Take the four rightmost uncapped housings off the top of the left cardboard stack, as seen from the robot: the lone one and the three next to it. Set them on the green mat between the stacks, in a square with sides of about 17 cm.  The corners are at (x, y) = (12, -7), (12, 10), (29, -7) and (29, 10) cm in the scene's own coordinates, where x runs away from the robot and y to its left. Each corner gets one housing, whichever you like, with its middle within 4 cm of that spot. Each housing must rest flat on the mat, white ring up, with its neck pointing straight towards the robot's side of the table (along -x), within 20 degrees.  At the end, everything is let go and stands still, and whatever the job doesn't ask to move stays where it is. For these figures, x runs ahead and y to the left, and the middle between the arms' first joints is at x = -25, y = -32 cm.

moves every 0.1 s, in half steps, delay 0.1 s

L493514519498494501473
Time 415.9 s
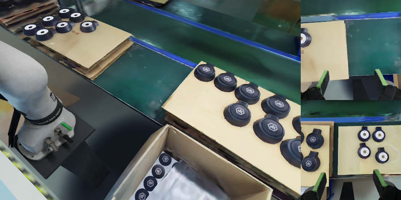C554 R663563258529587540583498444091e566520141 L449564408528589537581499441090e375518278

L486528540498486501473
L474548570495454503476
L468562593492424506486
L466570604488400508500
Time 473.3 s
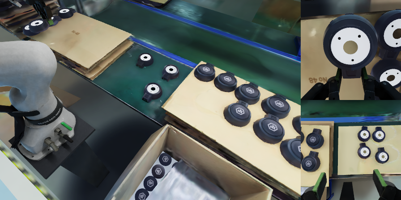C554 R663563258529587540583498444091e566520141 L364621468500600500419500559042e398502366

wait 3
L520500487500504500490
L539500472500508500490
L576500440500536500490
L605500416502562499490
L621498401502590499490
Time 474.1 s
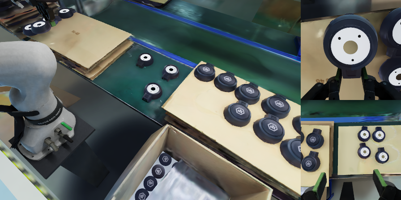C554 R663563258529587540583498444091e566520141 L368622465499600499422500562042e399501364

L625494391503608498490
L619492390503616498490
L615492391503620498490
L613494392503620498490
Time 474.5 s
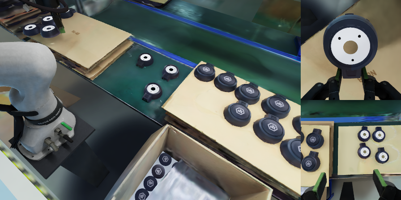C554 R663563258529587540583498444091e566520141 L390623450499600498466502594042e404495350

L613494395503622498490
L614494396506622498490
L613494399506622498490
L614492401505622497490
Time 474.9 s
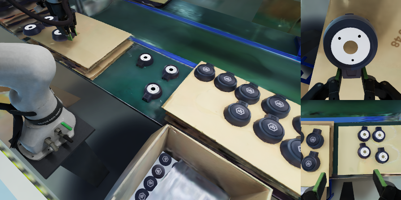C554 R663563258529587540583498444091e566520141 L408623434499600498526502596042e407493336

L614492401503622498490
L614492403505620497490
L616492404504620495490
L617492406504620495490
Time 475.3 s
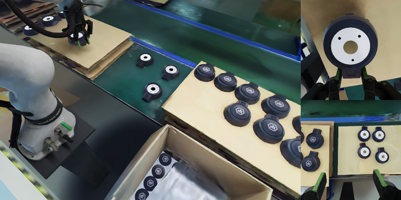C554 R663563258529587540583498444091e566520141 L426623419498600498577502564042e407492323

L617492406501620494490
L620492406501620494490
L622494405499620496490
L621506403498620494490
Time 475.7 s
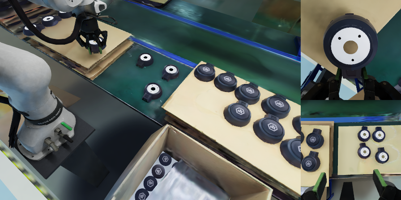C554 R663563258529587540583498444091e566520141 L444623404498600500600502508042e402493315

L622518402497618495490
L606560418497594495490
L590598433497570495490
L559620459495542496490
